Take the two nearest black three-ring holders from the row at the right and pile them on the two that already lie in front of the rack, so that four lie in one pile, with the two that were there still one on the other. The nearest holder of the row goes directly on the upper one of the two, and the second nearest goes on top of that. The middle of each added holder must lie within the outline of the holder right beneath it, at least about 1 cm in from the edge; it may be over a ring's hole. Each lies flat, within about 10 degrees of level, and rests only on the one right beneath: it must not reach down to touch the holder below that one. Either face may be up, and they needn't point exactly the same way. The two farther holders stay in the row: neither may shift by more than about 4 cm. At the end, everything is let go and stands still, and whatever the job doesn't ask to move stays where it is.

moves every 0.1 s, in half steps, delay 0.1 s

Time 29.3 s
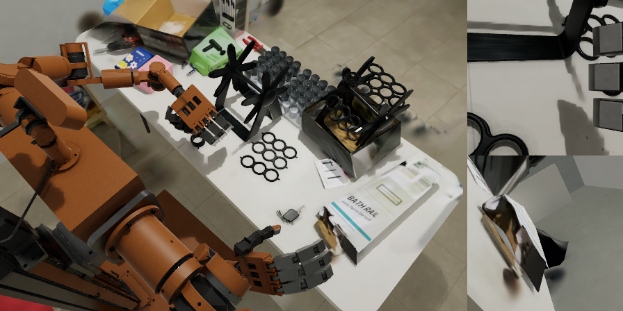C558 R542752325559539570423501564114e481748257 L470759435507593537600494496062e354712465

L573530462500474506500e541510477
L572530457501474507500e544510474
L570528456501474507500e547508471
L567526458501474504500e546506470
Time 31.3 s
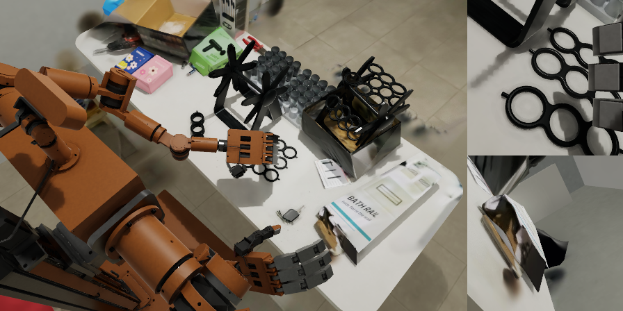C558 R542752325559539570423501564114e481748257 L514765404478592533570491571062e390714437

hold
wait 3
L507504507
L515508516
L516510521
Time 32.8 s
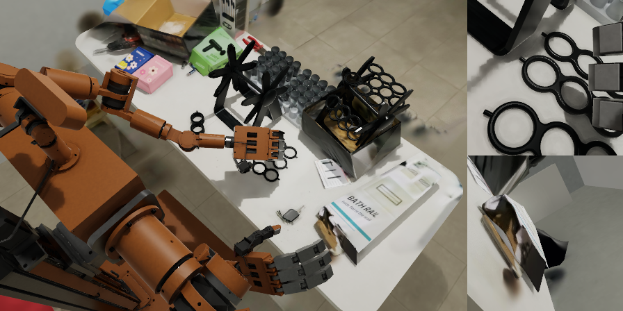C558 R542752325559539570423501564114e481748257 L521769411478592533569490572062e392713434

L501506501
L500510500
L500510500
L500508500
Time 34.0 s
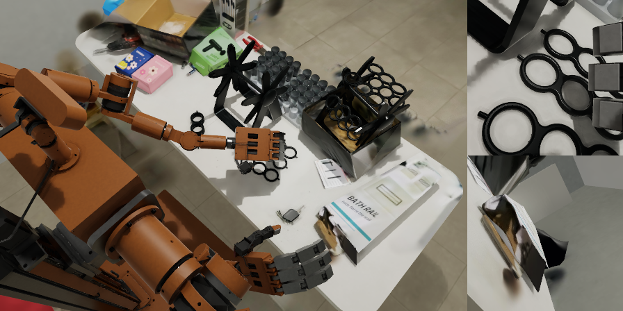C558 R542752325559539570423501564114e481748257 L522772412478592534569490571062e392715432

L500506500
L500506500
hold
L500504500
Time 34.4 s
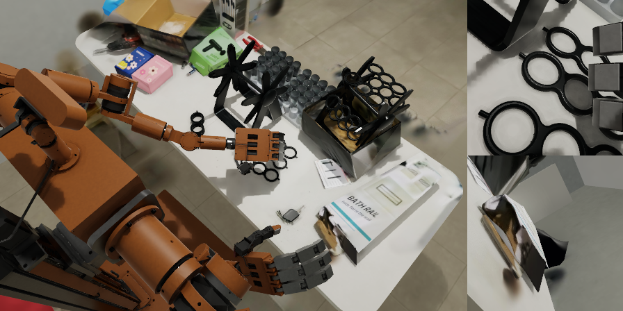C558 R542752325559539570423501564114e481748257 L521773412478592534569490572062e391715431

L500504500
L500502500
hold
hold
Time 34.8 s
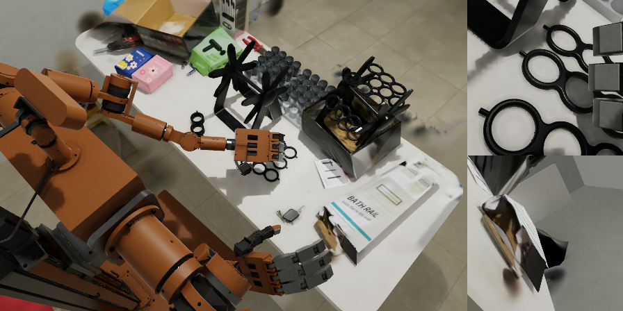C558 R542752325559539570423501564114e481748257 L521774412478592534569490571062e392715431

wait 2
L500512497
L500524494
L500520497
L500514500
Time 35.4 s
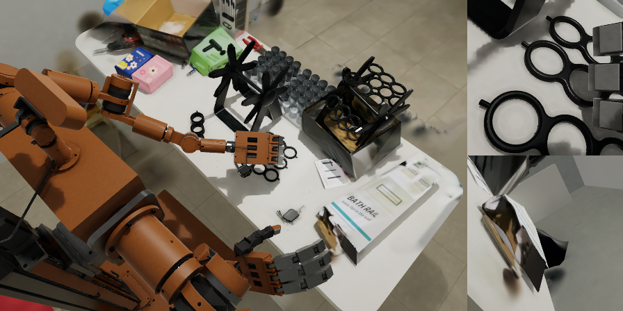C558 R542752325559539570423501564114e481748257 L521778411478592533569491571062e392715430

L500512500
L501510501
L501508501
L500506500
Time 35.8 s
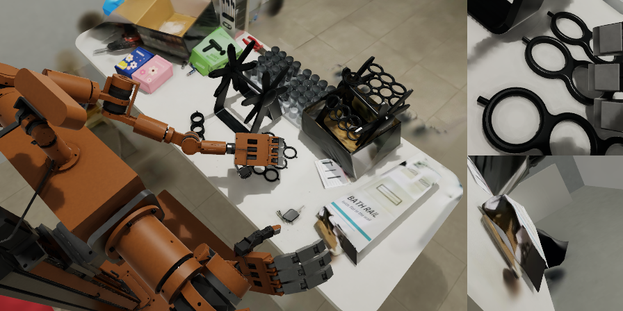C558 R542752325559539570423501564114e481748257 L521780411478592533569490572062e393714429

L499506501e496508493
L500508500e496508493
L499506499500500500495
L499500501500500500495
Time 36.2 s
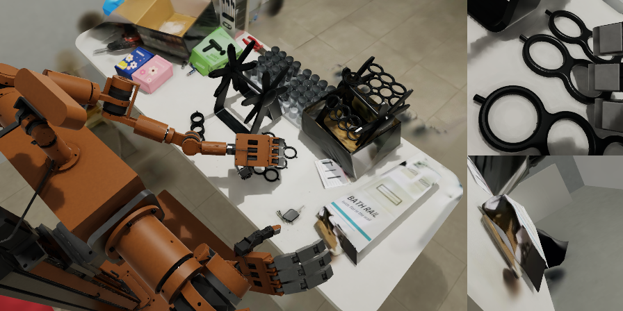C558 R542752325559539570423501564114e481748257 L522780410479592534569490571059e393715428

L500500500500500500495
L500502500500500500495
L500500500500500500495
L500500500501500501495
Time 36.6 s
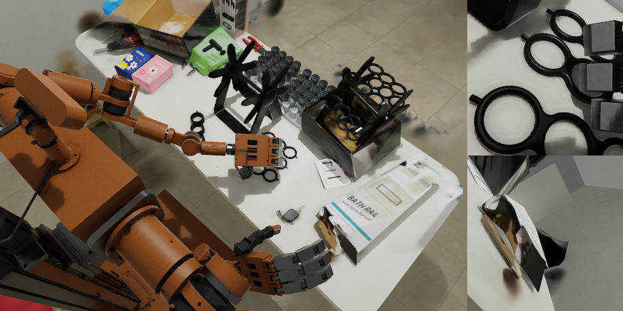C558 R542752325559539570423501564114e481748257 L522781411479592533569490571047e393715428

hold
hold
hold
hold
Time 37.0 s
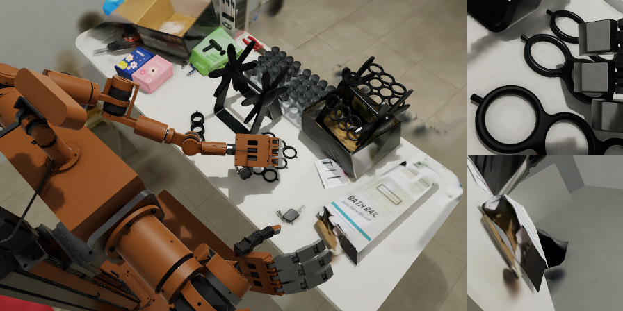C558 R542752325559539570423501564114e481748257 L522781411478591534569490571046e393715428

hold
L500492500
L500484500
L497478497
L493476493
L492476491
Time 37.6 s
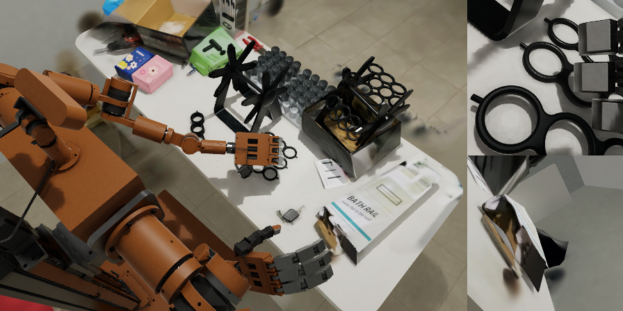C558 R542752325559539570423501564114e481748257 L521777411478591535569489571046e391717428

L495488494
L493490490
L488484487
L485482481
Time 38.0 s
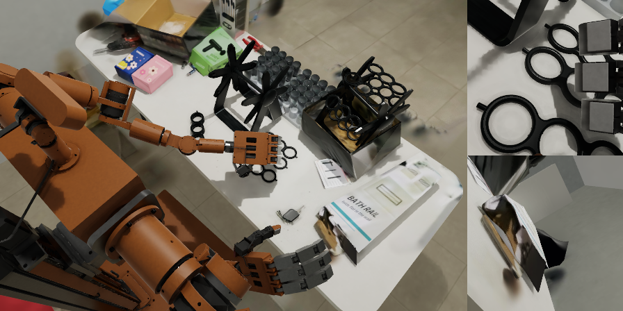C558 R542752325559539570423501564114e481748257 L519774409478591536570489571046e389720428

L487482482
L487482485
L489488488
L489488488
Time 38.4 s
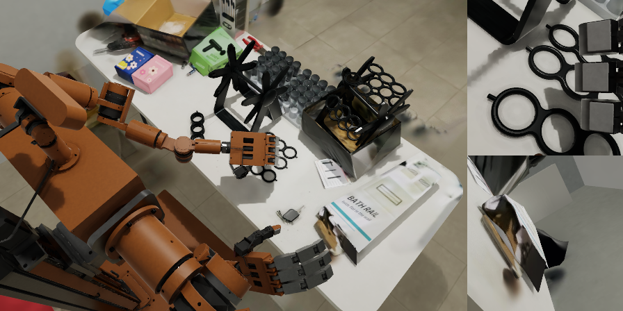C558 R542752325559539570423501564114e481748257 L517769405478591534569490571046e387722428

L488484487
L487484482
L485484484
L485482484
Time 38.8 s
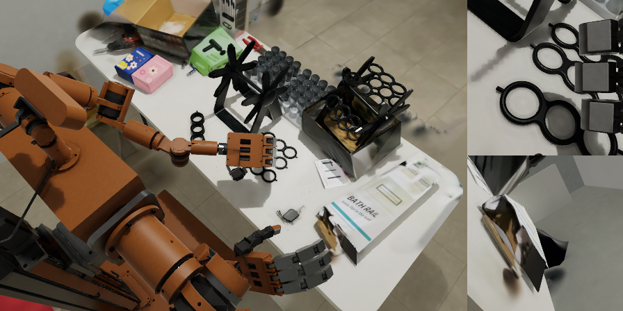C558 R542752325559539570423501564114e481748257 L514767402478591534569490571046e386722429

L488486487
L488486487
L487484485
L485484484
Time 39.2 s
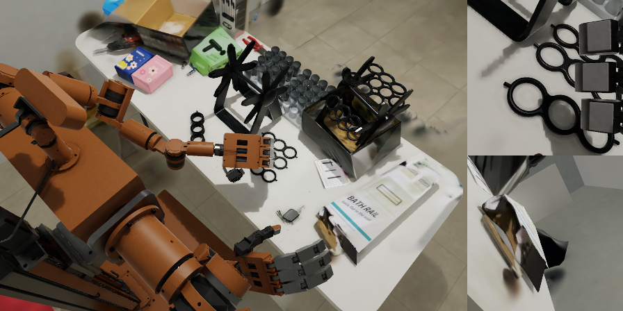C558 R542752325559539570423501564114e481748257 L511763399478591534569490571046e385721431

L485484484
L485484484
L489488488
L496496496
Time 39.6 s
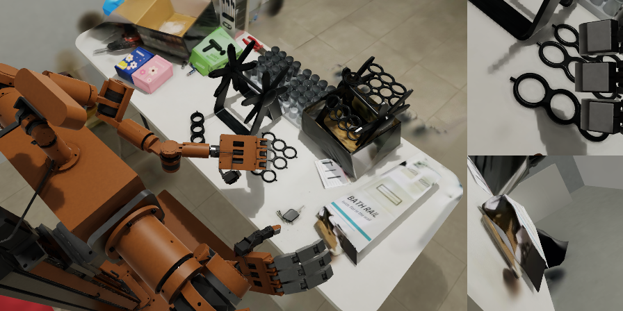C558 R542752325559539570423501564114e481748257 L508760395478592534569491571046e385721432

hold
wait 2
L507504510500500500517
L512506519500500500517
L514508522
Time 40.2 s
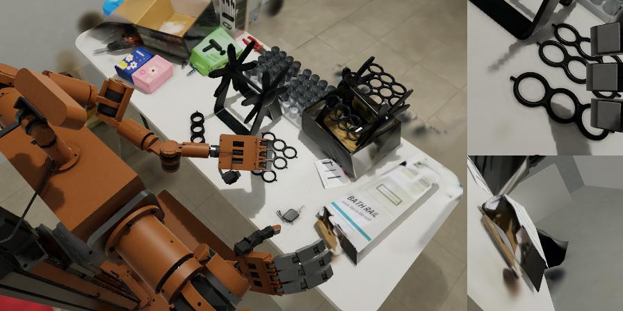C558 R542752325559539570423501564114e481748257 L508760396478592534570491571061e385721432

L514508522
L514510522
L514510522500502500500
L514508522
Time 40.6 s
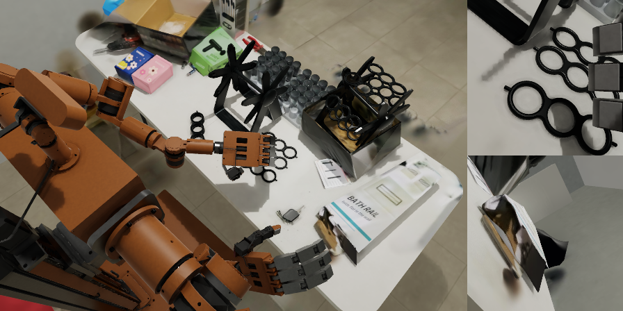C558 R542752325559539570423501564114e481748257 L511762401478592534570491571062e386720433

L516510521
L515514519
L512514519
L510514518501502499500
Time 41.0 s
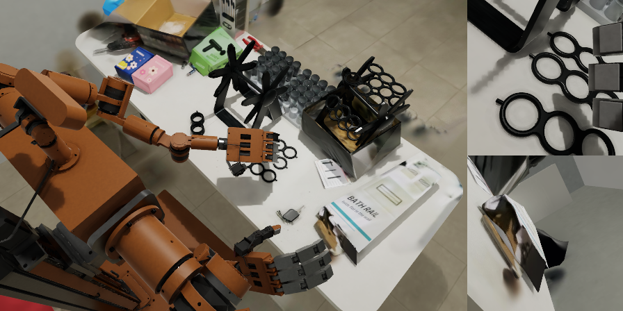C558 R542752325559539570423501564114e481748257 L515765406478591534570490571062e386720433

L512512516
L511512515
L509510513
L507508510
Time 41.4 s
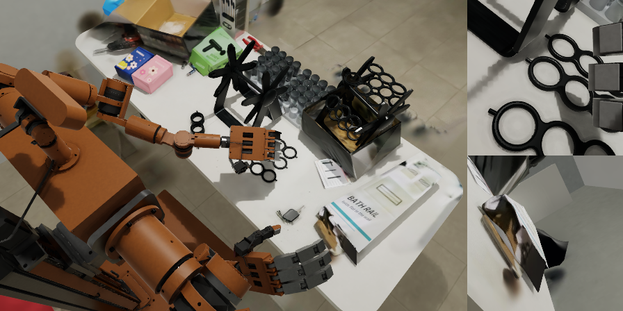C558 R542752325559539570423501564114e481748257 L517767410479591534570490570062e386721431

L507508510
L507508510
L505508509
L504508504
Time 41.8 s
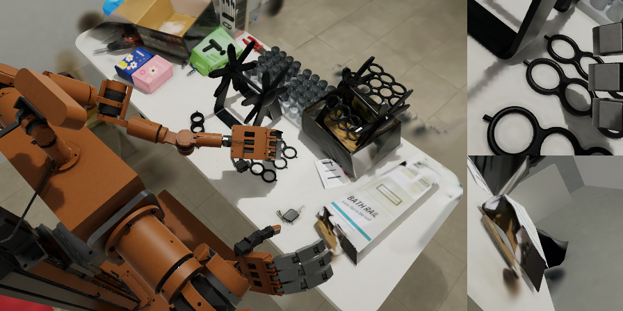C558 R542752325559539570423501564114e481748257 L518769412479591534570490570062e386721430

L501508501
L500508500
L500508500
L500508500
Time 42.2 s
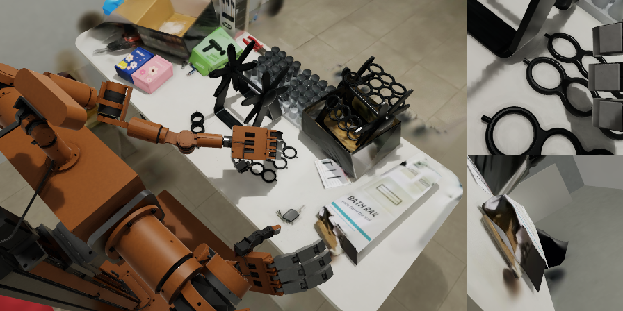C558 R542752325559539570423501564114e481748257 L519771412479591535570490570062e386722429

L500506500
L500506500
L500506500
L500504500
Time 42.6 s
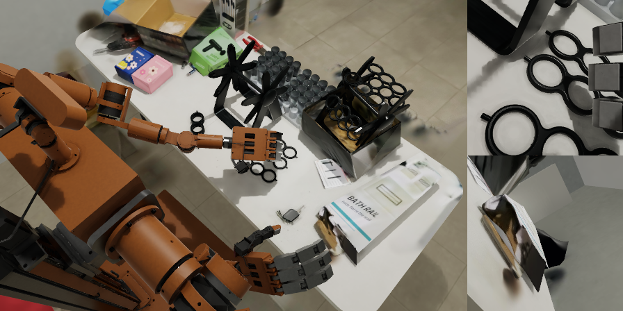C558 R542752325559539570423501564114e481748257 L519772412479591535570490570062e386722428

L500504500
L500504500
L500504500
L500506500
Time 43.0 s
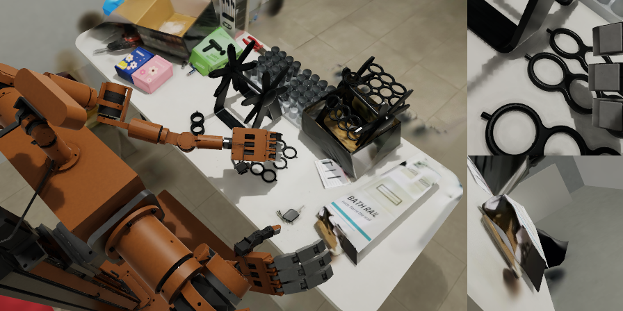C558 R542752325559539570423501564114e481748257 L519773412479591534570490570062e386722428

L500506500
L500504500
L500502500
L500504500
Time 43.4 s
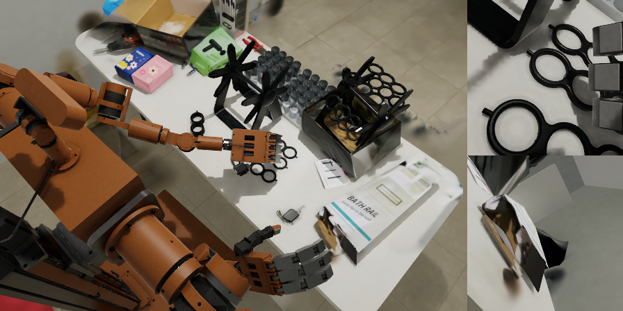C558 R542752325559539570423501564114e481748257 L518775412479592534570490570062e386722428

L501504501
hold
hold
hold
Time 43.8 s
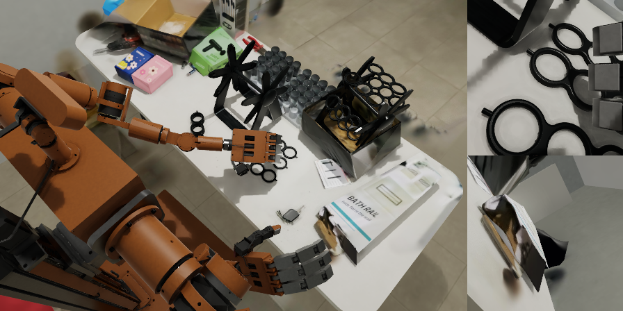C558 R542752325559539570423501564114e481748257 L518775412479591534570490570062e386722428

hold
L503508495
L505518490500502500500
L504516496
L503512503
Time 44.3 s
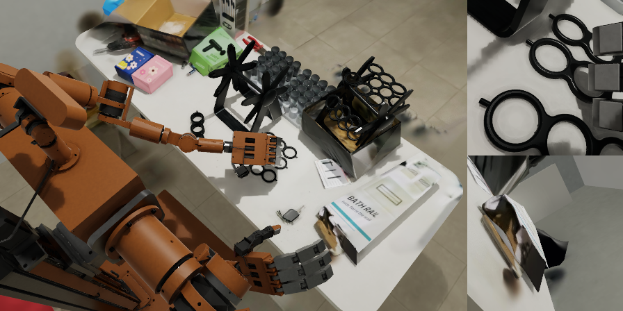C558 R542752325559539570423501564114e481748257 L519778410479592533571491570062e388720429

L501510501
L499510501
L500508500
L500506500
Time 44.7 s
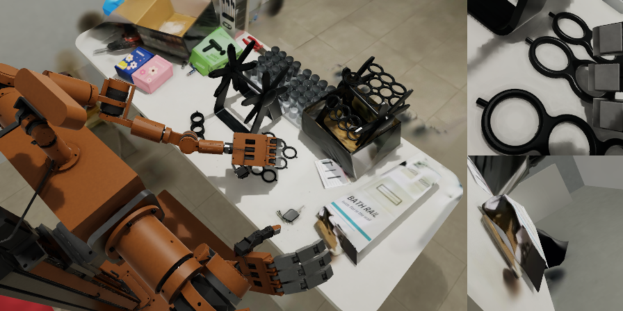C558 R542752325559539570423501564114e481748257 L519780411479592534571490570062e389719429

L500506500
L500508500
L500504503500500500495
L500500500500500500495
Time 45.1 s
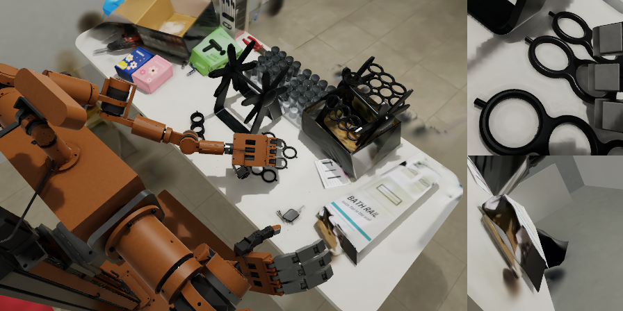C558 R542752325559539570423501564114e481748257 L520780411479592535571489570059e390718429

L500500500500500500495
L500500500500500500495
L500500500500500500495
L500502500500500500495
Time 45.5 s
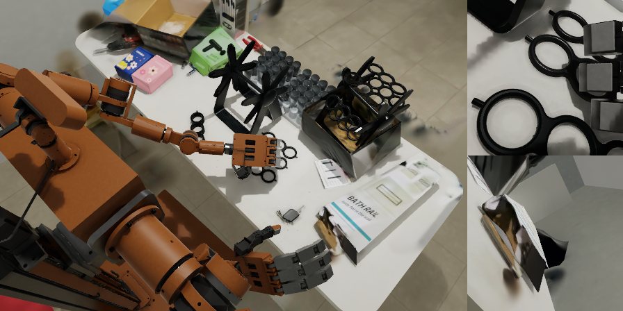C558 R542752325559539570423501564114e481748257 L520780411479592535571490570047e390718429

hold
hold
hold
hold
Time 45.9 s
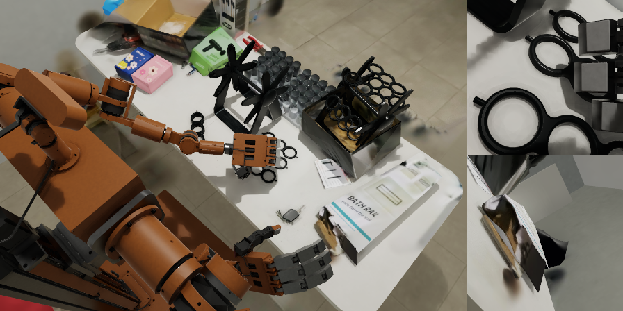C558 R542752325559539570423501564114e481748257 L520781411479592534571490570046e390718429

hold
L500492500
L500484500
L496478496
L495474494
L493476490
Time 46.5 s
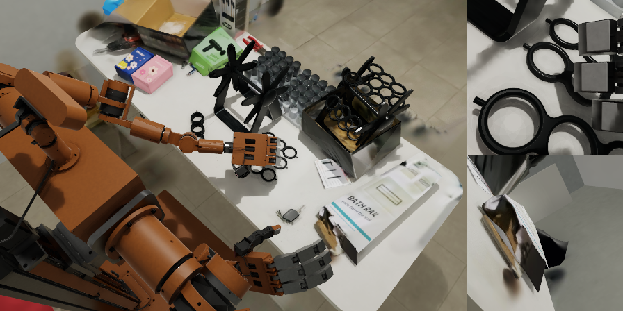C558 R542752325559539570423501564114e481748257 L519777410480591536571488569046e388720428

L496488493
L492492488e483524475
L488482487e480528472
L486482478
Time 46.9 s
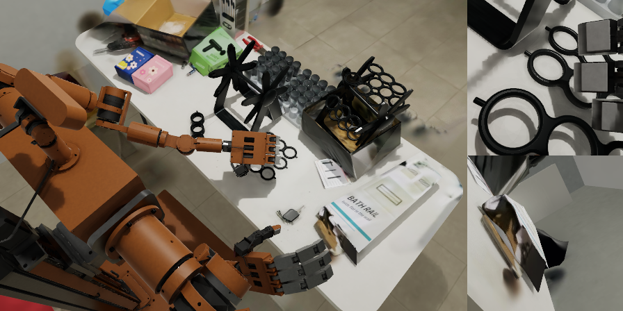C558 R542752325559539570423501564114e481748257 L518773410479591537571488569046e385725425

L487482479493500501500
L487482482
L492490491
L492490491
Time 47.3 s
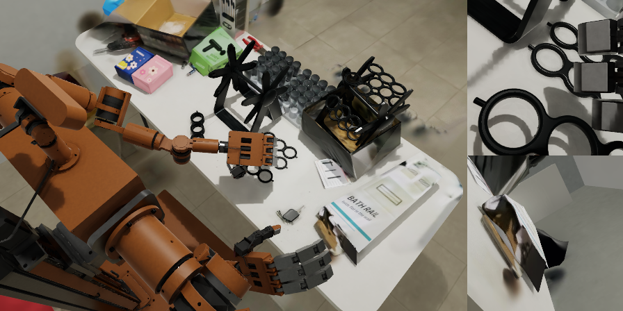C558 R542752325559539570423501564114e481748257 L515769405479592534571490569046e383726426

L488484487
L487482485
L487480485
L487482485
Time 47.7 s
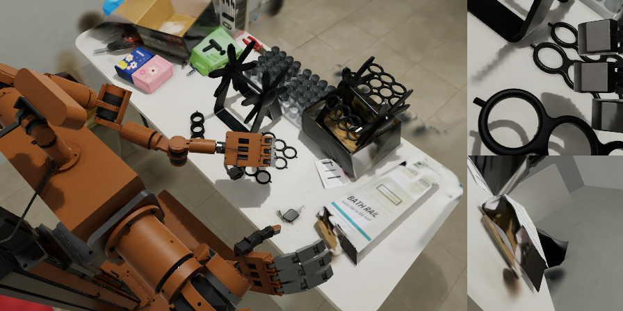C558 R542752325559539570423501564114e481748257 L513766402479592534571491569046e383725429

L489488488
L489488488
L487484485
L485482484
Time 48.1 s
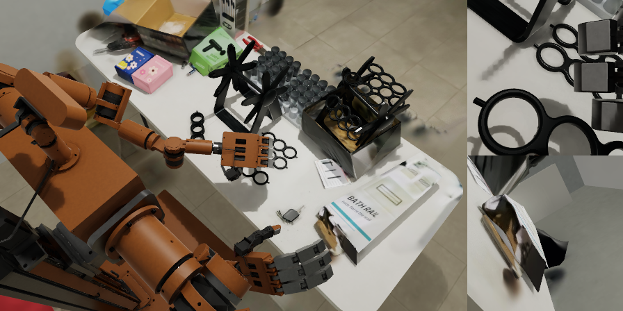C558 R542752325559539570423501564114e481748257 L510763400479592534571491569046e383724431

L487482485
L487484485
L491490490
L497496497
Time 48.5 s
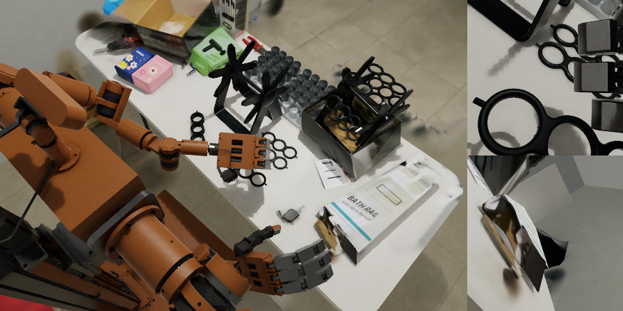C558 R542752325559539570423501564114e481748257 L507760396479592534571491569046e383723432

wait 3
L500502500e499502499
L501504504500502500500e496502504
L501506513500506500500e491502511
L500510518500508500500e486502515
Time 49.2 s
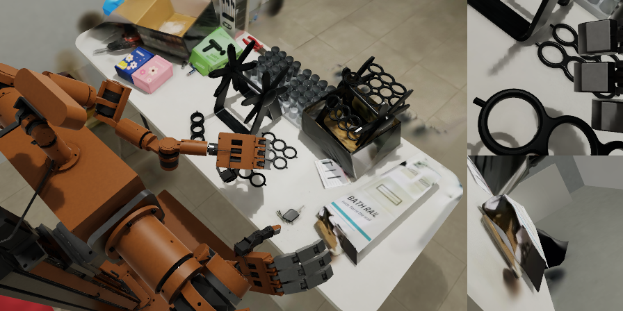C558 R542752325559539570423501564114e481748257 L507760397480592534572491568046e382723433

L500514524500510500500e482502519
L498516528499514499500e478504523
L495518534499516499500e473504527
L492518539501516499500e473502530
